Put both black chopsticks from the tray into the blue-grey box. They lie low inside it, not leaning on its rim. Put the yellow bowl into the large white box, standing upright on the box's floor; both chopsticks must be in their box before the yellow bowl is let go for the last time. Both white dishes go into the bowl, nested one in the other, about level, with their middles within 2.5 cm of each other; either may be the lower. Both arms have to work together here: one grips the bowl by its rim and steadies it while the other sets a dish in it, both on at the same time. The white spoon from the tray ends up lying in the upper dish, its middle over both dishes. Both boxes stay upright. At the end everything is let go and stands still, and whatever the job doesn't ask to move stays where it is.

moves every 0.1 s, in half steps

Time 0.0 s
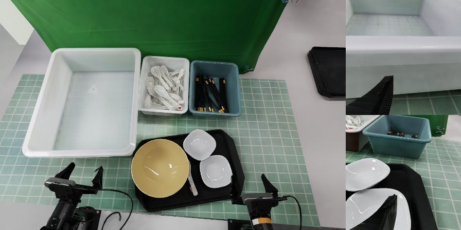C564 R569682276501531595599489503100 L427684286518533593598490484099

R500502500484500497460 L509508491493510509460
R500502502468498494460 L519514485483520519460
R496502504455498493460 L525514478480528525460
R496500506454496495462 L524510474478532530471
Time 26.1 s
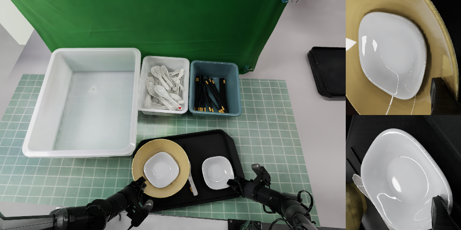C564 R559709274448577537564564458009 L475700269537583541443555439005

R502502500500500500492
R502502498500500500492
R502502498498500498493
R504470506498498496493
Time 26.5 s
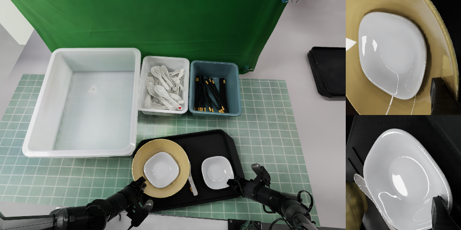C564 R559709274448576538564565458008 L475700269537583541443555439005

R507440514
R502414528499498492494
R493400539501498490494
R471390544504496494495
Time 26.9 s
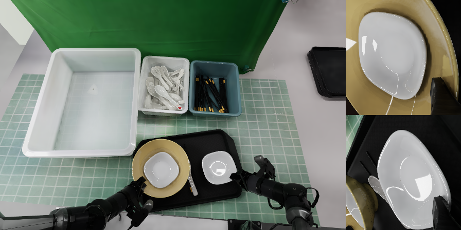C564 R559697279451579537568561459007 L475700269537583541443555439005

R457386541506496496495
R432396527504488500495
R413406514502480504495
R406434502498474506495
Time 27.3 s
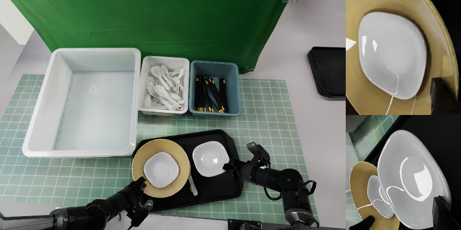C564 R548682284448579533571562466006 L475700269537583541443555439005

R408456498498472506495
R418472498498472504495
R422490505498476504495
R423504515500478504495
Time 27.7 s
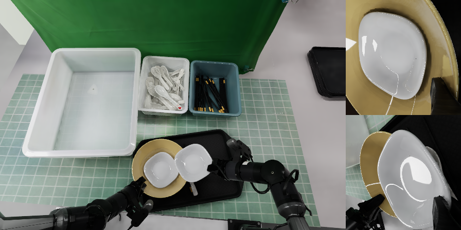C564 R533680282441578520575563478006 L475700269537583541443555439005

R423510523502482504495
R421514523502484504495
R423518521504484502495
R429518519504486502495
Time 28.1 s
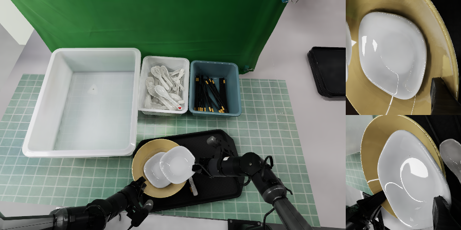C564 R521685283438578511577563485006 L475700269537583541443555439005

R449510518506492502495
R457506513506494502495
R461504511506494502495
R462504509504494500495
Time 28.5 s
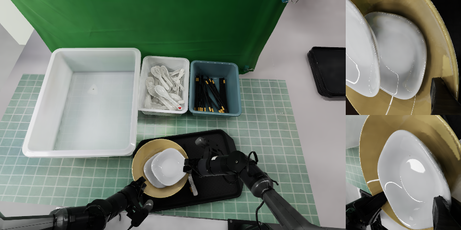C564 R514689283438578507578562489006 L475700269537583541443555439005

R469502510504496500495
R473500510504498502495
R477496510504498502495
R479494511
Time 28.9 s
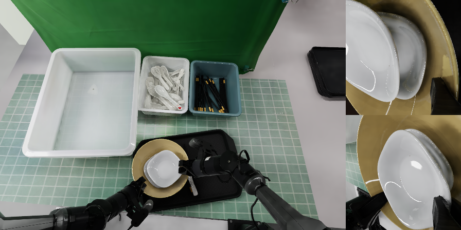C564 R510691282439579505578561491006 L475700269537583541443555439005

R481494511506498502495
R481494511506498502495
R481494511506498502495
R485492511
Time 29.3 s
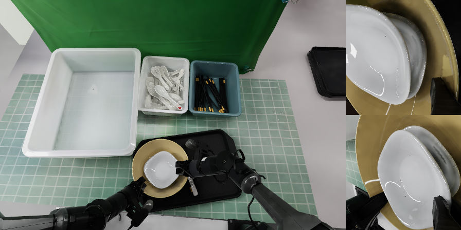C564 R508692282439579504579561493006 L475700269537583541443555439005

R491488513504502504495
R495486514504502504495
R495486512504502504495
R495486512
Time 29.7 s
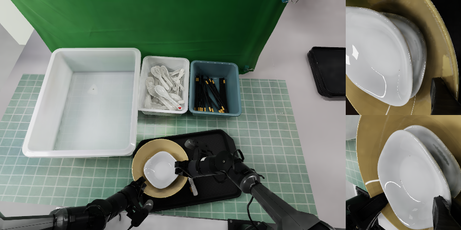C564 R507692282439579504579561493006 L475700269537583541443555439005

R495486512
R495486512
R497486512
R497486512
R497486512
R495486512
R495486512
R497488510
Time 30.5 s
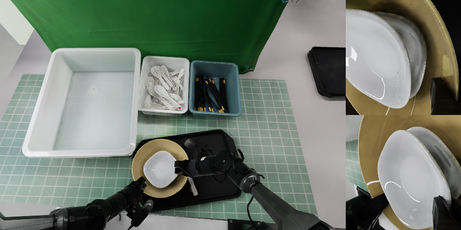C564 R507692282439579504579562493006 L475700269537583541443555439005

R497490508
R496490506
R496492506
R499492508
R499490508
R499492508
R496492506
R496492506
R499492508
R499492508
R499492508
R498492506
R494498506506500502505
R490502507506500502500
R490508507508502499500
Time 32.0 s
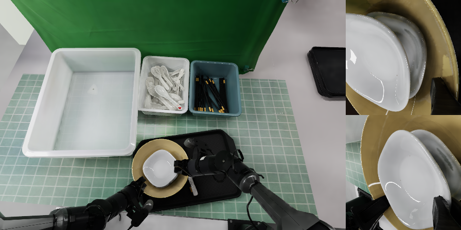C564 R506692283438578506578562495006 L475700269537583541443555439005

R490512503506502500500
R490514501506502500500
R492510503
R494506502
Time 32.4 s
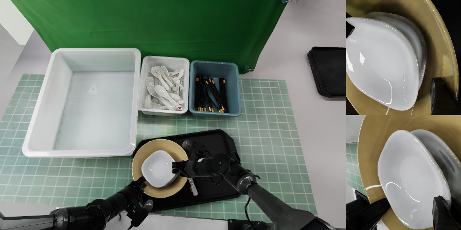C564 R504694283438578508578562496006 L475700269537583541443555439005

R498500502
hold
hold
hold
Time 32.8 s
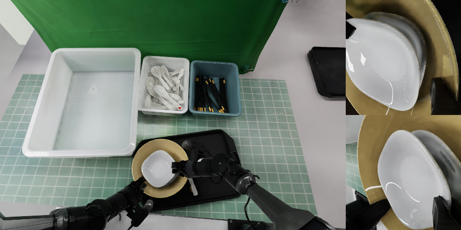C564 R504695283438578508578562496006 L475700269537583541443555439005

R500498502502500500514
R500498502502500500512
R500498502502500500506
hold
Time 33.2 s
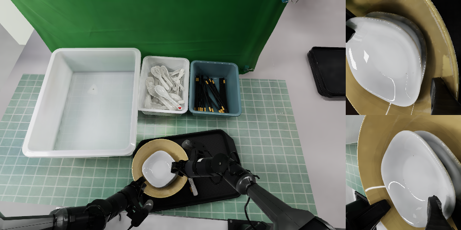C564 R504695283438578509578562496018 L475700269537583541443555439005

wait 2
R520476501504498498500
R542456501506498496500
R552442500508498493500
R569452507513496485500
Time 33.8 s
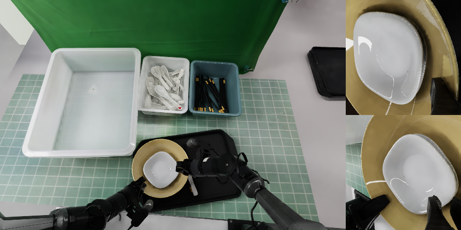C564 R510689284440580511580560499018 L475700269537583541443555439005

R581466511518496477500
R569480511517498479500
R567488511518498473500 L504484500502500498496
R569492513520498469500 L508468497
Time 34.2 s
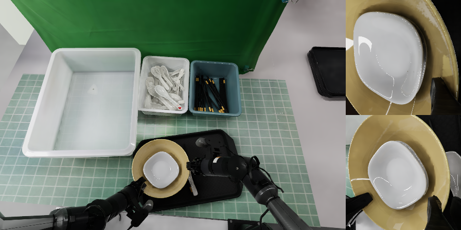C564 R521686285451585518587549507018 L475700269537583541442555440005

R565496514524498464500 L514456497504500496496
R559500514528498464500 L522448497505498492496
R558504520530500464500 L530442496505496490496
R560508522532498466500 L538436495505494486496
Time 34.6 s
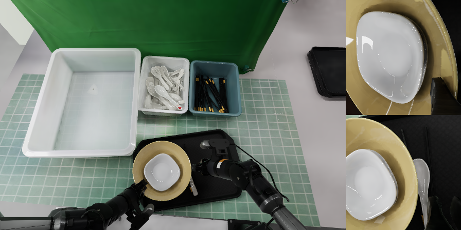C564 R530687287468590529595529514018 L476696267536583542439555443005

R572512525532498466500 L542418497505494482496
R578512527532498466500 L542404497505494482496
R578508525532496466500 L532392502503492484496
R574504525530496468500 L520384507503492488496
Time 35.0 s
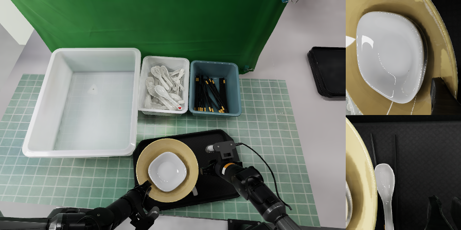C564 R542690290484589542597507521018 L481685266538581544442558443005

R558500520524498476500 L511404509501494490496
R533496514515500487500 L505408514501494490496
R517492509510502495500 L501412516501492490496
R509492507506502500500 L501412520501490488496
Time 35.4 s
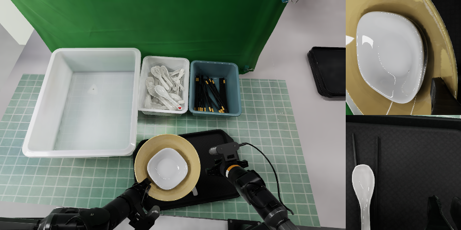C564 R547690292490587548597498523018 L481675266537581545442558443005

R506494506 L503428518501492488496
R506494506 L503434518501492488496
R506494506 L503438518501492488496
R506494506 L503438518501492486496
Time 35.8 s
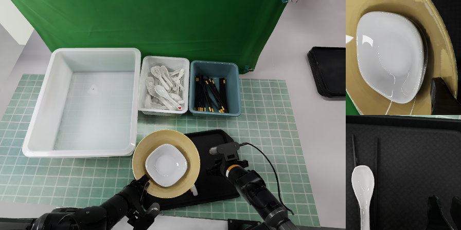C564 R547690292490587548597498523018 L480669268535582546443557441005

R506494504 L503440518501494486496
R504494504 L505442516501494486496
R504494504 L505444516501494486496
R504496504 L505446514501494486496
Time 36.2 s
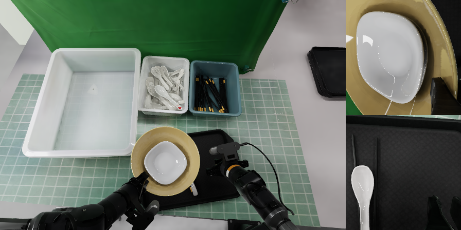C564 R547690292490587548597498523018 L480665269534582546443557440005

R504496504 L505448516503494486496
R504494504 L505450514503494484496
R504494504 L505454514503494484496
R504494504 L507458512503494484496
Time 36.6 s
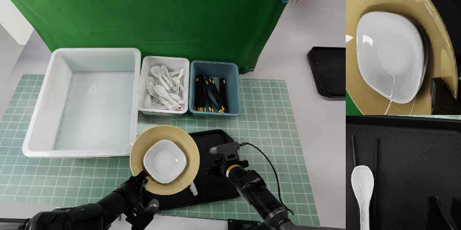C564 R547690292490587549597498523018 L479663269534582546444557440005

R504494504 L507460512503496486496
R504494504 L507462512503496484496
R504496504 L507462512503496484496
R504496504 L509462511501496484496
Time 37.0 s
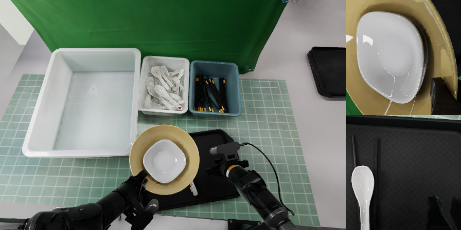C564 R547690292490587549597498523018 L479663269534582546444557440005

R504496504 L509462511501496484496
R504496504 L509462511503496484496
R504496504 L511462509503496484496
R504498504 L511462509503496484496
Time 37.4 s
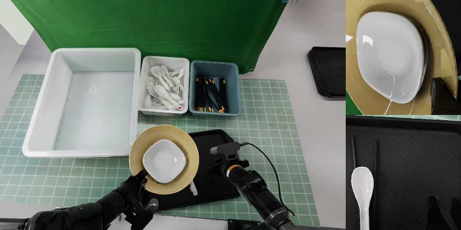C564 R547690292490586549597498522018 L479663269533582546444556440005

L509462511503496484496
L509462511503496484496
L509462511503496484496
L511462511503496484496
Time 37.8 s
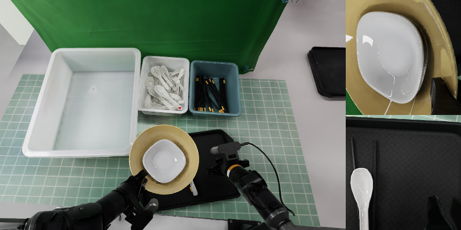C564 R548689292490586550598498522018 L479663269534582546444557440005

L511462511503496484496
L509468509503496486496
L509472507503496488496
L507474508503496488496
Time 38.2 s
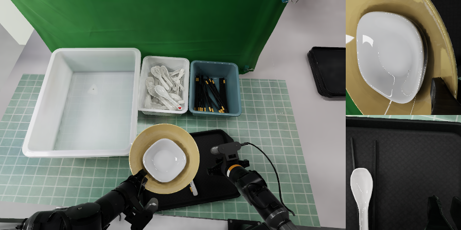C564 R548690292490586550598498522018 L479662269535582546445557439005

L507474510503496488496
L507474510503496490496
L507474508503498490496
L507474508503498490496
L507474510503498490496
L507474510503498490496
L507474508503498490496
R482510503498502498540 L494474536503486490496
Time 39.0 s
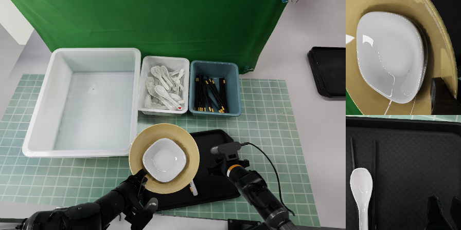C564 R548690292491586550598498522025 L479662270535582546446558439005

R462520509496504496540 L482474565503476490496
R464520508494504498530 L484474561503478490496
R455522511496502498511 L484476563503478488496
R445524512498500498500 L485476569503476488496
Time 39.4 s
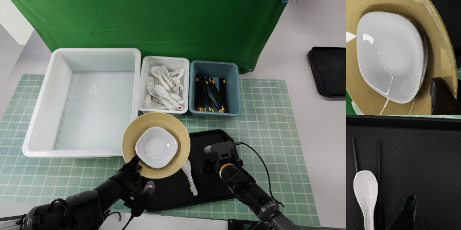C564 R543693293493587548598496520062 L474662280528582551454558432005

R451520509 L492476557503480488496
R444522508 L500476534503488490496
R432526507 L511478515503498490496
R418532502 L515480509503500490496
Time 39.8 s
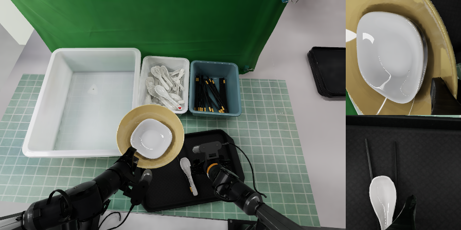C564 R533697294494587548598496520062 L472661284525581552459558429005

R414532500502500502500 L517480509503500492496
R436524498 L515480509503500490496
R446528500504498502500 L515480509503500490496
R454532499 L513480507505500490496
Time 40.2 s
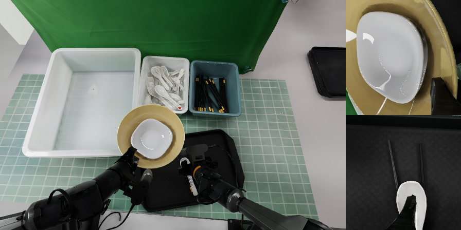C564 R523701294493586550598496520062 L472661284525581552459558429005

R456534497 L515480507505500490496
R468524498 L513480507503498490496
R478522500 L513480509503498490496
R484524501 L513480509503498490496
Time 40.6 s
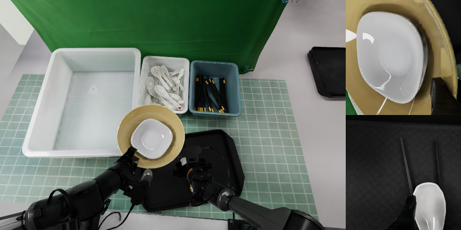C564 R519705294492586551598497521062 L472661284525581552459558429005

R488526501500498500500 L513480509505498492496
R490526501 L513480507505500492496
R494526498 L513480507503498490496
R498528496 L513480509503498492496
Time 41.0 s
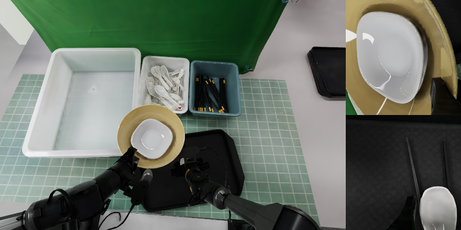C564 R517708295490585551598498521062 L472661284525581552459558429005

R500528496 L513480509505498492496
R500524496 L513480509505498492496
R500518496 L513482507503498492496
R502514496 L511482509503500492496
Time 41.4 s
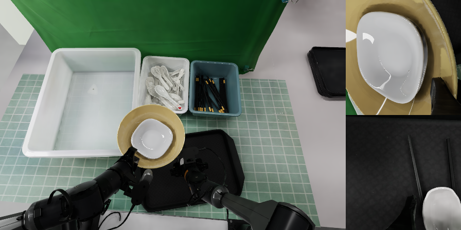C564 R516710295490585551598499521062 L473661284525581552459558429005

R502512494 L511480509505500492496
R502510494 L511480509505500492496
R504512494 L513482507503498492496
R504512496 L511480509503498492496
R504510496 L511480509503498490496
R504510496 L511480509503498490496
R504510496 L511480509503498492496
R504510496 L513480507503500492496
R504510496 L513480507503500492496
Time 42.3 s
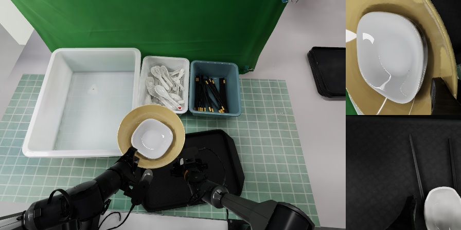C564 R516710295490585551598499521062 L473661284525581552459558430005

R504510496 L511482507503500492496
R504510496 L513482507503498490496
R504508496 L513482507503498490496
R504508496 L511482507503498490496
R504508496 L511482509503498490496
R504508496 L511482509503498490496
R504508496 L513482507503498492496
R504506498 L513482507503498492496
R504506498 L511480507503498490496
R504506498 L511480509503498490496
R504506498 L511482509503498492496
R504506498 L511482507503498492496
R504506498 L513480507503500490496
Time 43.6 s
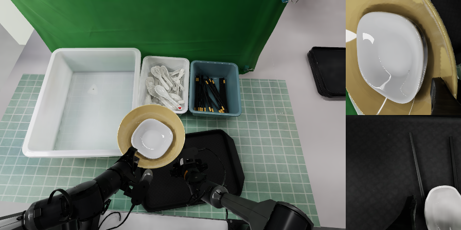C564 R516711294490586551598499522062 L473661284525581552459558430005

R504506498 L511480509503498490496
R502504498 L511482509503498492496
L513480507503498490496
L513480507503498490496
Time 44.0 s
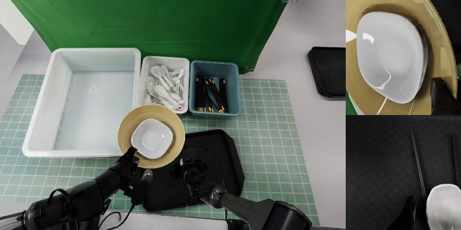C564 R516711294490586550597498522062 L473661284525581552459558430005

R506478496 L513480507503498490496
R507456491 L511482509503498492496
R504468494 L511482509503498490496
R498486498 L511480509503498490496
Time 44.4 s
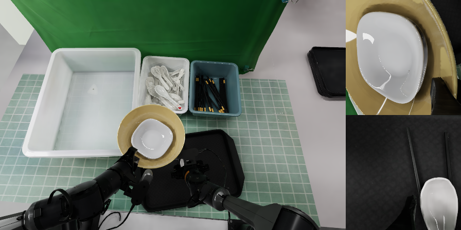C564 R517709292492587549598496522062 L473661284525581552459558430005

R494500502 L513480507503498492496
R494506502 L513482507503498492496
R496512502 L511480507503498490496
R498518500 L511480509503498490496
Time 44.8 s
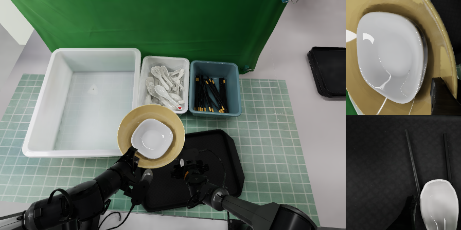C564 R518710293493586551598496521062 L473661284525581552459558430005

R496516498 L511482509503498492496
R496510498 L511482507503498492496
R496504498 L513480507503500490496
R496502498 L511480507503498490496
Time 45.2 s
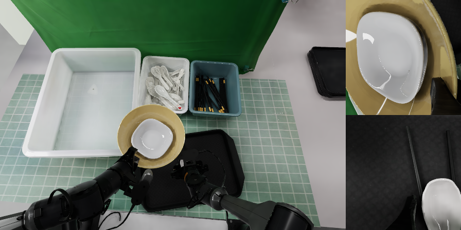C564 R517711293492586551598496521062 L473661284525581552459558430005

R496502498 L511482507505498492496
R496502498 L513482507503498492496
R496502498 L511482509503498490496
R496502498 L511482509505500492496
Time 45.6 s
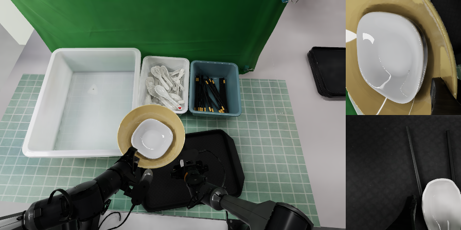C564 R517711293492586551598497521062 L473661284525581552459558429005

R496502498 L511480509505500492496
L511482507503500492496
L511482509503498492496
L511480509505498492496
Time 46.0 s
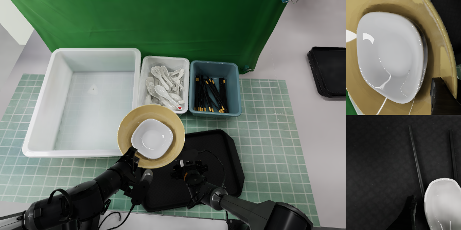C564 R517711293491586551598497522062 L473661284525581552459558429005

L511480507505500492496
L511482509503498492496
L511482509503498492496
L511482509505498492496
L511480509505498492496
L511482509503498492496
L511482507503500492496
L511482509505500492496
L511482509505500492496
L511482509503498492496
L511482509503498492496
L511482509503500492496
L511482507503500492496
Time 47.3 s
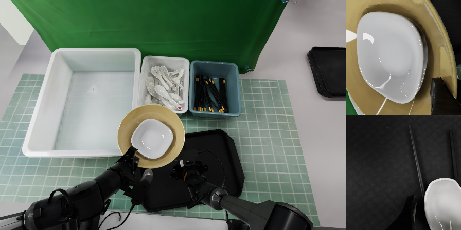C564 R517711293491586551598497522062 L473661284525581552459558430005

L511480507505500492496
R500500500500500500495 L513482507503498490496
R500500500500500500495 L511482509503498490496
R500500500500500500490 L511480509503498490496
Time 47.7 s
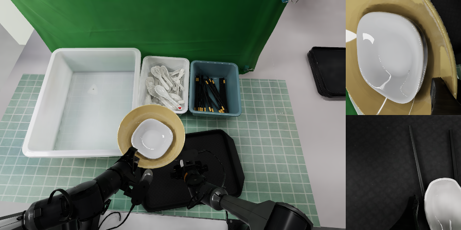C564 R517711293491586551598497522056 L473661284525581552459558430005

R500500500500500500490 L511482507503498492496
R500500500500500500490 L513482507503498492496
R500500500500500500490 L511480507503498490496
R500500500500500500490 L511480509503498490496
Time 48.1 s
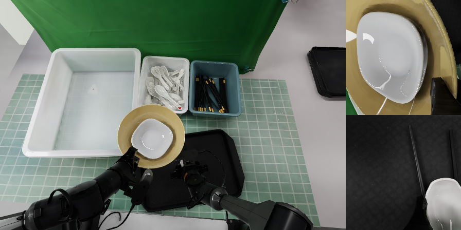C564 R517711293491586551598497522042 L473661284525581552459558430005

R500500500500500500490 L511482509503498490496
R500500500500500500490 L511482507503498490496
R500500500500500500495 L513482507503498492496
R500500500500500500495 L513482507503498492496
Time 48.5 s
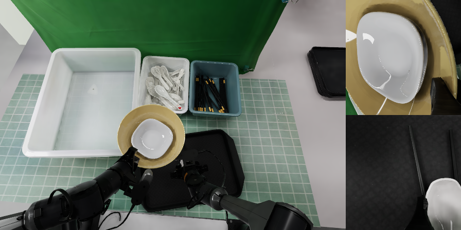C564 R517711293491586551598497522041 L473661284525581552459558430005

R510472495502500500495 L511482509503498490496
R521444491502500500505 L511480509503498490496
R521444491 L511480507503498492496
R535442482 L511480507503500492496
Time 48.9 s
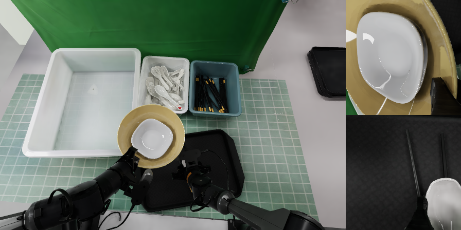C564 R519705291490586551597498522041 L473661284525581552459558430005

R548442473 L511482507503498490496
R556440468 L511482509503498490496
R550432475 L511480507503498490496
R545424483 L511480507503498490496
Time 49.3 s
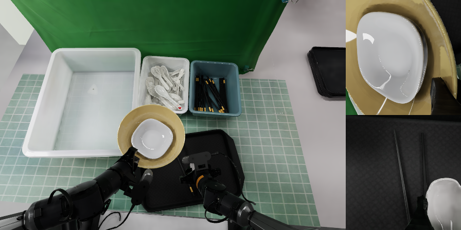C564 R526695286491585551597497523041 L473661284525581552459558430005

R535428488 L513480507503498490496
R519422507502500502500 L511482507503498490496
R505416522 L511482507503498490496
R498412530504498504500 L511480507503498490496
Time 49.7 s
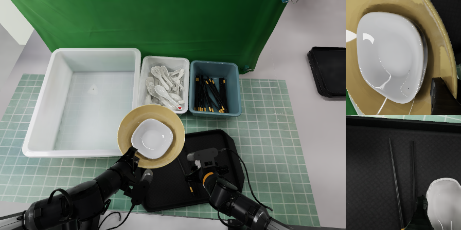C564 R528684287491585551597496523041 L473661284525581552459558430005

R498408530504496504500 L522494504503496490496
R500406526504496504500 L534508500503492492496
R500408524502496506500 L540518497503492492496
R499406520502492506500 L544524495503492492496
